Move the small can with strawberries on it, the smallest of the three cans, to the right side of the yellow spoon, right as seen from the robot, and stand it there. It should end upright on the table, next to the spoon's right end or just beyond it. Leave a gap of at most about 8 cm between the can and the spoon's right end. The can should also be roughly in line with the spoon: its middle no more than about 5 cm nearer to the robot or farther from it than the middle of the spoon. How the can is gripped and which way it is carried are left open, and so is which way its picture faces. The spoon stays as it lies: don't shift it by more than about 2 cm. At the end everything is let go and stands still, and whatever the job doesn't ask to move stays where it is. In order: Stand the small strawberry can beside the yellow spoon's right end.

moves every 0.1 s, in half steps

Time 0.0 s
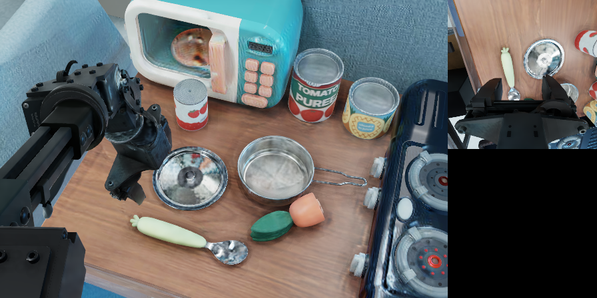C555 R477629331511599513542484589052

R497496516499486496500
R497488538501474494500
R495484560500454488500
R493486576499440482500
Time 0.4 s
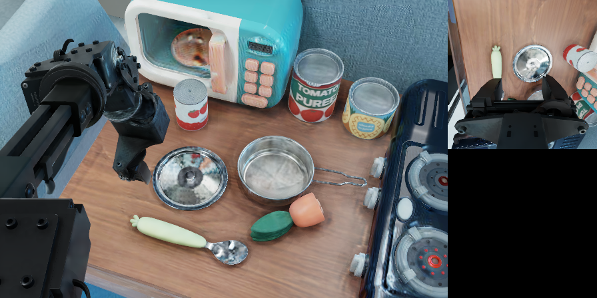C555 R477627338514598515517483597052

R494488582499436482500
R496490582497434481500
R504492582497436481500
R508496583497436481500
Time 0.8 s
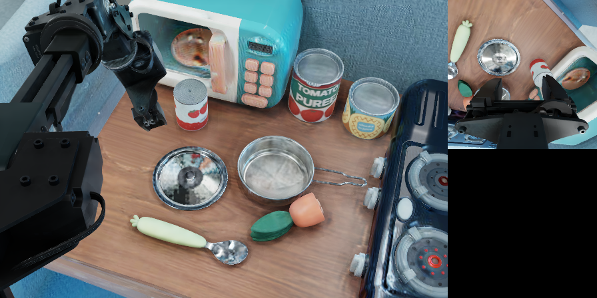C555 R476625354518596521465487593052

R518502580497438481500
R527508578499440482500
R531518566499446484500
R535524557498452486500
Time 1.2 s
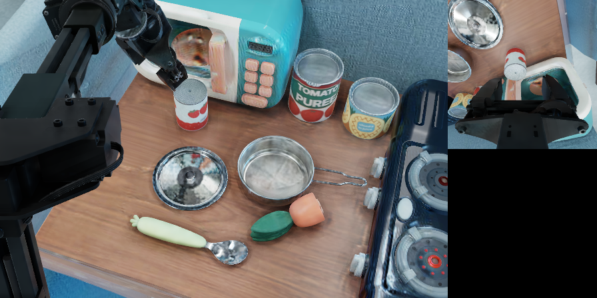C555 R479627367520594526425497566052

R533532540500462490500
R530534526501474494500
R526532513501488496500
R525530506
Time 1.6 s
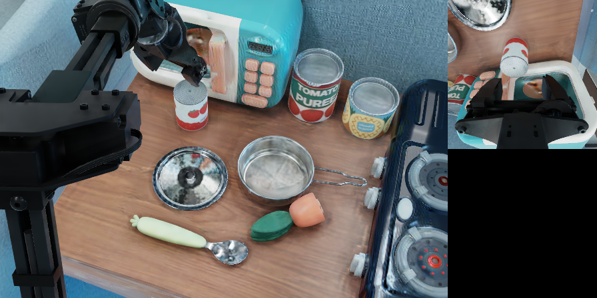C555 R483633372520593530415502552052

R522526504
R518522503
R516512503
R511504504
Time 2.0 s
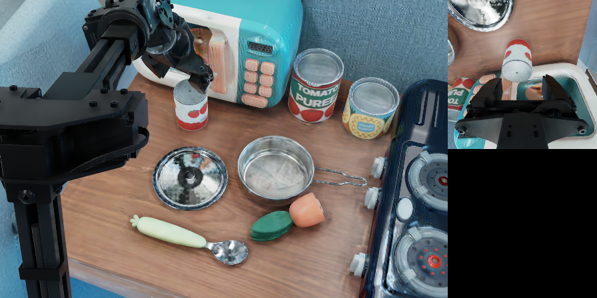C555 R485636372520593530415502552052

R510500504
R507498505
R507498505
R507500505
R507500505
R507498505
R507498505
R507498505
R508500503
R505498505
R506498503
R506498503
R505498505
R506498503
R506498503
R505498505
R505496505
R506498503
R506498503
R506498503
R505498505
R506498503
R506498503
R507502505
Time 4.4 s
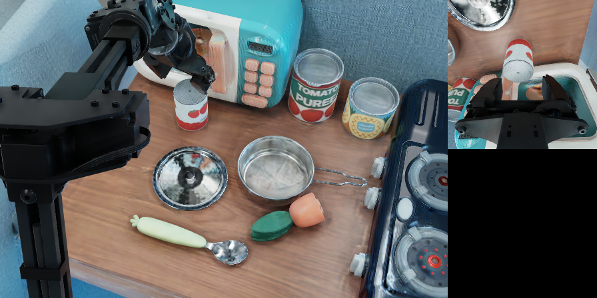C555 R485637372520593530415502552052

R511508508
R511510508
R509512506
R506512503
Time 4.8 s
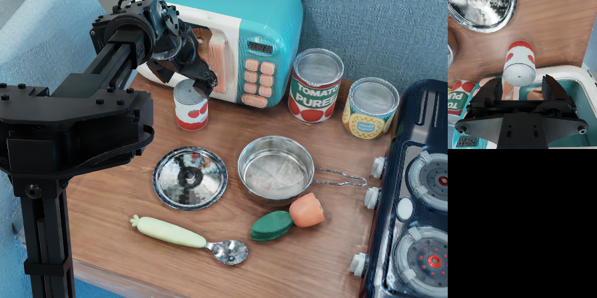C555 R486639372520593529415502552052

R505510505
R505510505
R503512505
R505508505
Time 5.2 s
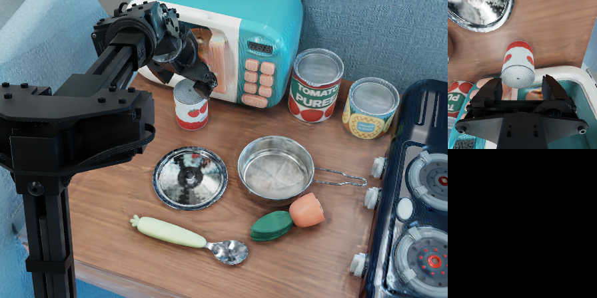C555 R486640373520593531414501552052

R504516501
R504520501
R504518499
R507522497
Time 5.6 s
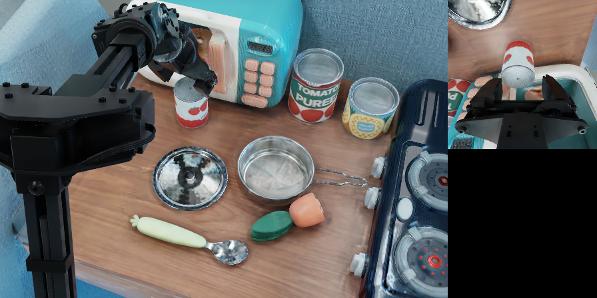C555 R486640374520592533414500551052

R505528497
R505528497
R500500500500500500500
R500500500
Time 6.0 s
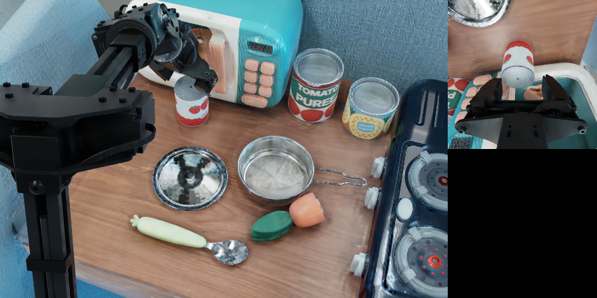C555 R486640374520592534414500550052

R502508498
R500508498
R500496498
R502482500
R506478499500508500500
R511472498502518500500
R508480501502512500500
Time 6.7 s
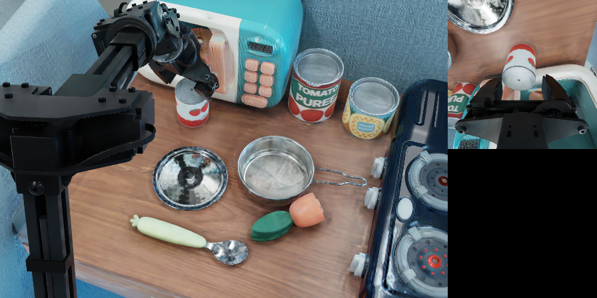C555 R486640372521593529417501556052

R505488505
R503488505
R503488505
R503488505
R503488507
R503488505
R503490505
R503490505
R503490505
R503490505
R503492505
R503492505
R504492503
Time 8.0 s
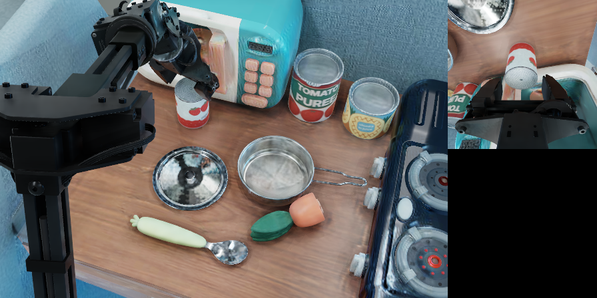C555 R486640372521593529417502556052

R504492503
R503492505
R503490505
R504492503
R503492505
R501490504
R503492505
R503492505
R504492503
R503492505
R503492505
R504498501
R504504501
R502506500
R504506501
R502512498
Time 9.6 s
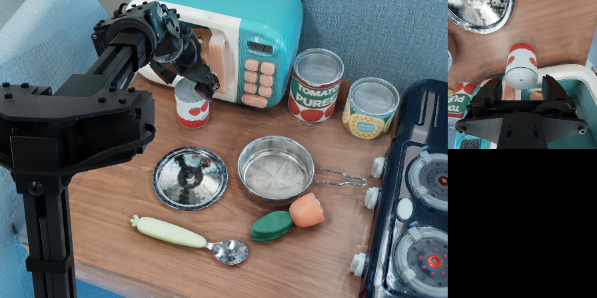C555 R487641372522593530417501556052

R502512498
R502512500
R504512501
R504510501
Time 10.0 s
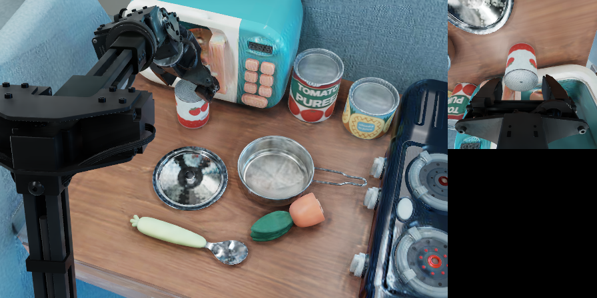C555 R487641372522592531417501556052

R502514500
R502520498
R502518498
R502518498
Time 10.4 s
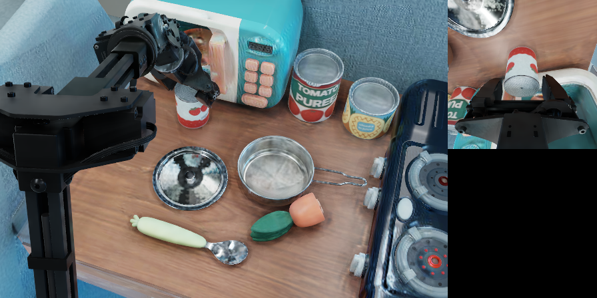C555 R487644372522592531417501556052

R504518501
R502516500
R502518498
R502520500
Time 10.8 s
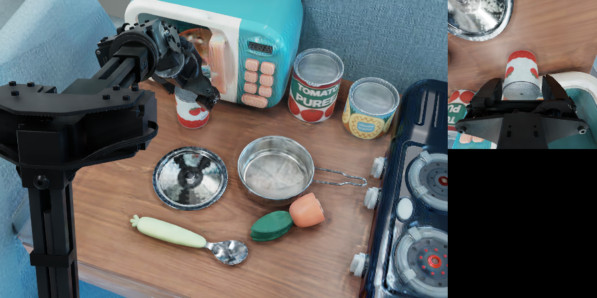C555 R487646372522592531417501556052

R502518498
R502518498
R502516500
R502516500
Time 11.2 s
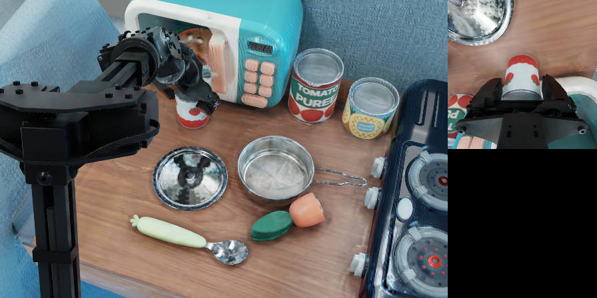C555 R487649372522592531417501556052

R502512500500502500482
R502508500500502500482
R502504500500500500490
R502504500500500500491
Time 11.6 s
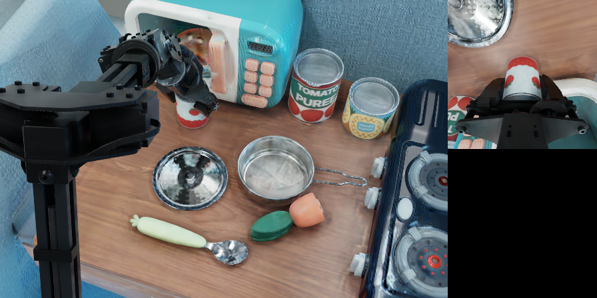C555 R487649372522592531417501556043

R502504500500500500491
R502506498500500500491
R502504500
R502504500
R502504500
R502504500
R502506500
R502506500
R502506500
R502504500
R502504498
R502504500
R502504500
R500504500
R502504500
R502504498
R502504498
R500504500
R502504498
R502504498
R502504500
R502504500
R502504498
R502504498
R500504500
R502504500
R502504500
R500488500
R498472502
R494446499
R493430493
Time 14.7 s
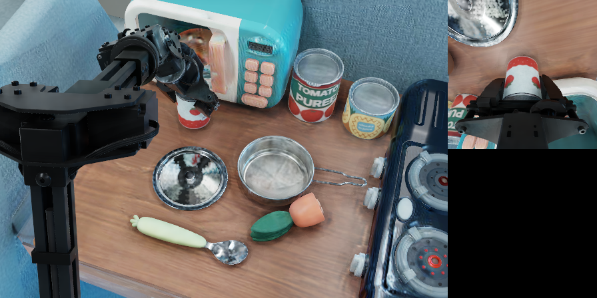C555 R487646371524593529418503557043

R502416476506510501490
R510416457506522501490
R522440445504526501490
R530462442504524501490
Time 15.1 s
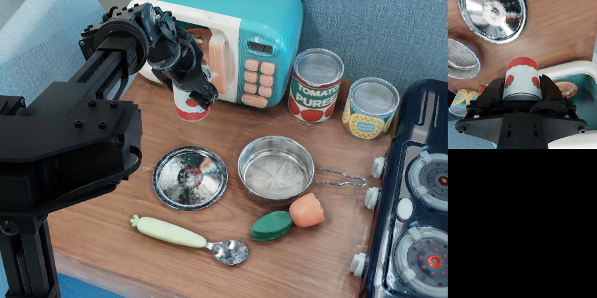C555 R488634362526593527425502567043

R534476445502522500490
R538482446504522501490
R541484442504522499490
R539486442502522498490
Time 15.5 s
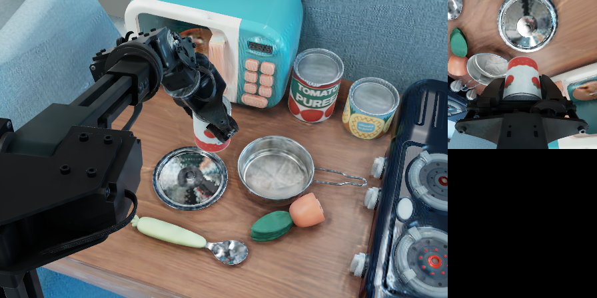C555 R495633349530593521436503577043

R536486443504522499490
R537488440504522499490
R537486440504522499490
R535486439504522499490
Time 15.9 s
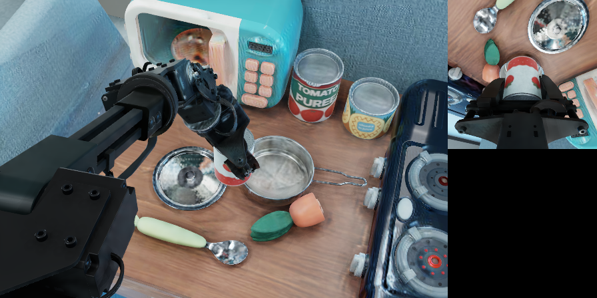C555 R502632337533593516448504585043

R533488437504522499490
R534488435504522499490
R536490433504522499490
R538492432504524499490
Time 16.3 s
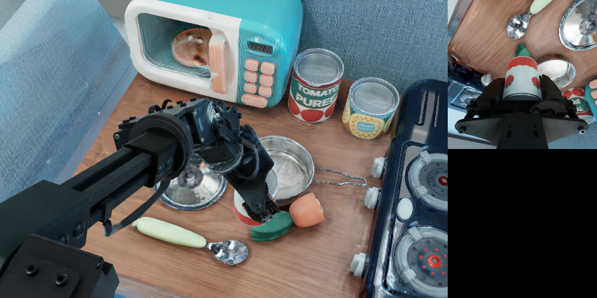C555 R507632323535593511461504592043

R536494433504524499490
R532510443504526499490
R526522454504524499490
R519526461500518498490
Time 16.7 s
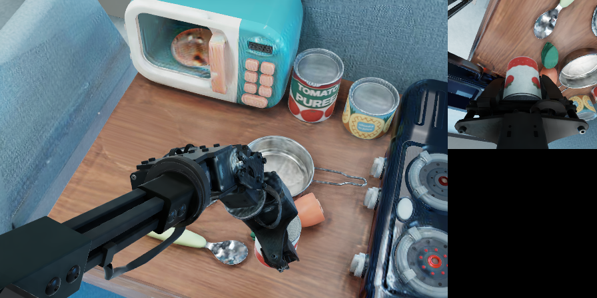C555 R513635313537592507475502597043

R514528478500510498490
R507528493
R503526496
R501524496
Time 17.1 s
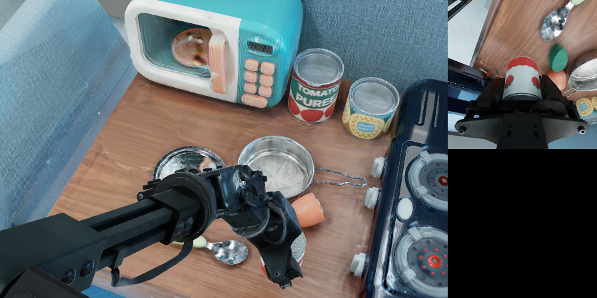C555 R514639311539592508477501597043

R502518498
R502516500
R500516500
R500516498
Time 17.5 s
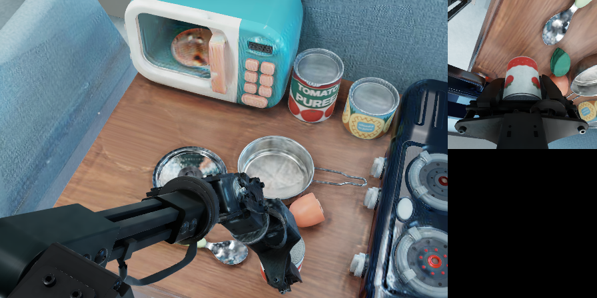C555 R514642311539592508478501597043

R500516498
R500512498
R500506500
hold
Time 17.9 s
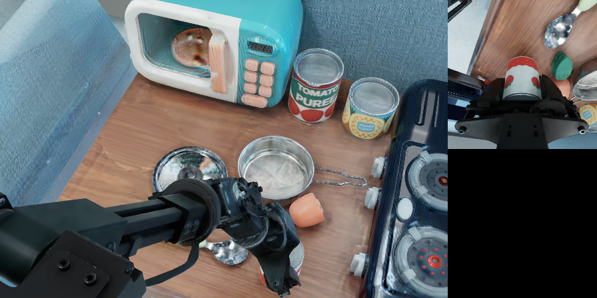C555 R514644311539592507478502597043

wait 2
R502506500
R502512500
R500514498
R500514498
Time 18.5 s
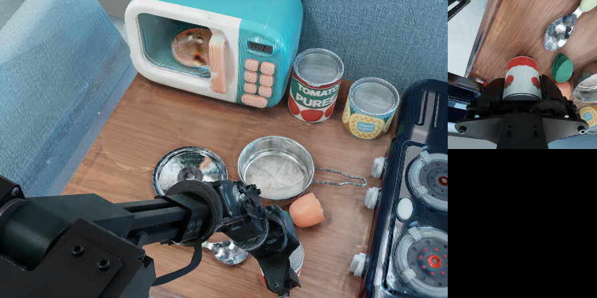C555 R514646311539592508478501598043

R500516498
R500512500
R498514498
R500514500
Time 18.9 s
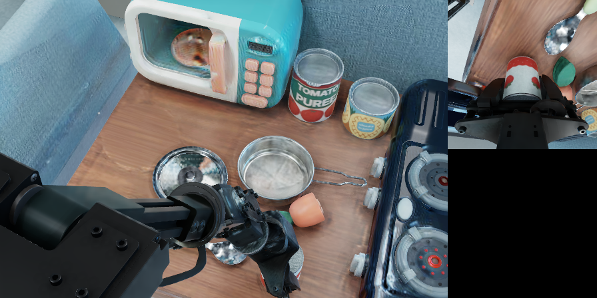C555 R514648311539592508478501598043

R500512498
R500512498
R498516500
R500500500
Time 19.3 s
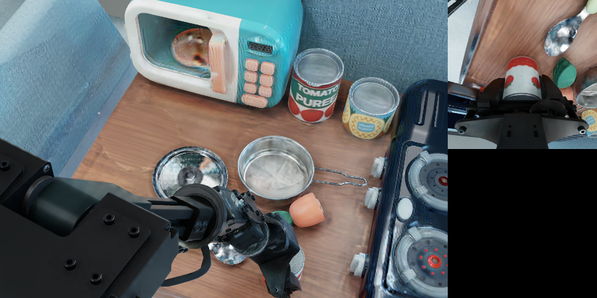C555 R515649312540591509478500597043

R500500500500500500490
hold
hold
hold
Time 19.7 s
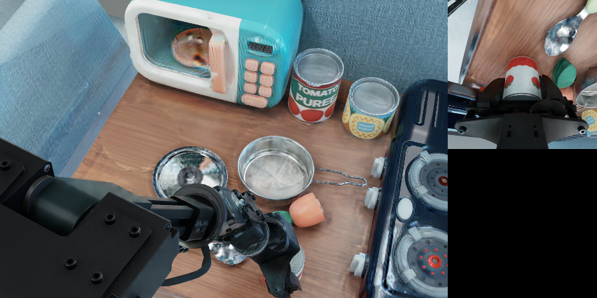C555 R515649312540591509478500598043

hold
R498502498500500500514
R498502498500500500510
R498502500498500502507
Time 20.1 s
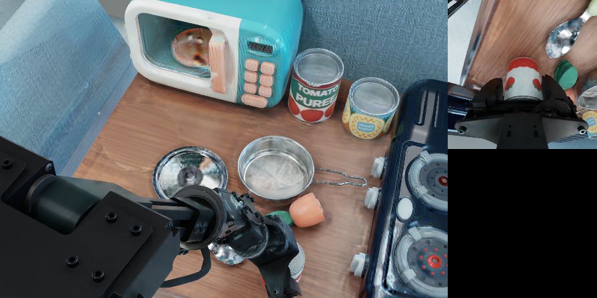C555 R515650311540591509478500598050

hold
hold
hold
R508490503
R511482506
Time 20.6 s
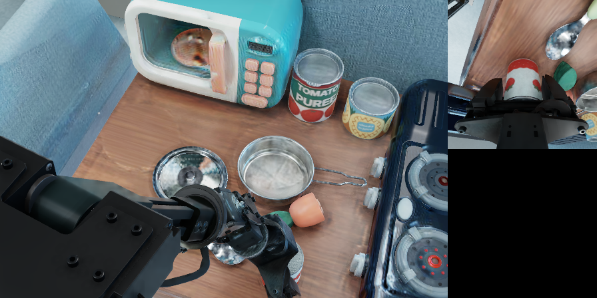C555 R514650311539592508477502597051

R511460504
R510440504
R509414508507504495500
R506398509509502495500
